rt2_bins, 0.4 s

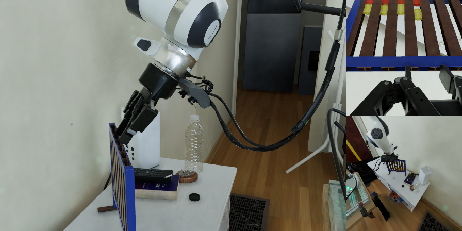R 507 -76 262, 47 34 -82, -60 80 -1, 45. Camera 164 537 524, 33 -89 -30, -94 -35 0

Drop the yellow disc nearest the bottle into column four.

0 115 118 166 128 128 128 5
